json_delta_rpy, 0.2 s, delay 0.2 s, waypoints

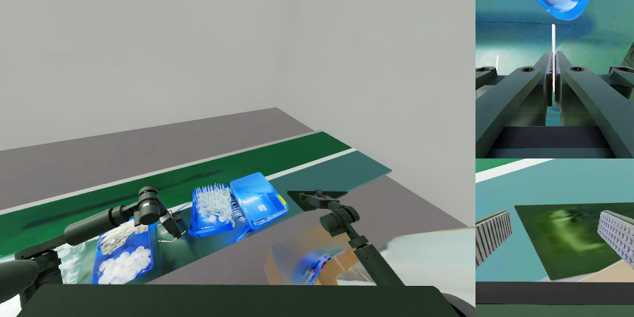R 675 -410 99, 76 1 -66, -2 -100 -4, 85. L 454 296 66, 4 -5 -100, -74 -67 0, 2. Base. Camera 108 0 835, 78 0 -63, 0 -100 0

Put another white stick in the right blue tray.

{"right": {"position": {"x": 0.0, "y": 0.0, "z": 0.1}}, "left": {"position": {"x": 44.1, "y": -33.8, "z": 46.0}, "rotation": {"roll": -4.0, "pitch": -5.3, "yaw": -12.2}, "grip": 0.00}, "base": {"forward": -0.1, "left": 0.0, "turn_left": 0.0}}
